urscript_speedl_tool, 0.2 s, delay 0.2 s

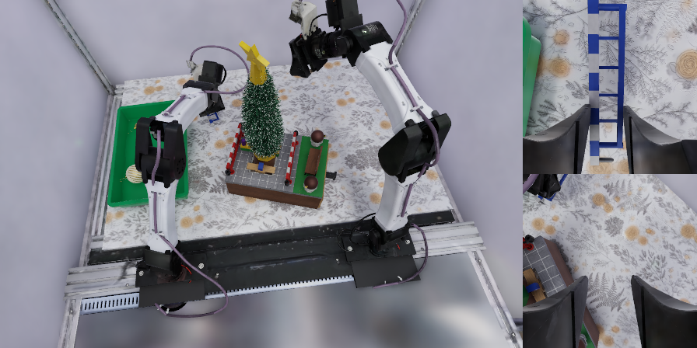R 90 588 648, -63 59 50, 62 -1 79, 47. L -202 816 682, -24 76 60, 93 0 38, 35. Camera 881, -2 89 46, 100 2 0

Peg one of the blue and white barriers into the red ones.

speedl(in_tool([0.000, 0.000, 0.000, 0.00, 0.00, 0.00]), a=5) # right
rq_move(115) # right
speedl(in_tool([0.003, 0.002, -0.001, 0.00, 0.00, 0.00]), a=5) # left
rq_move(255) # left
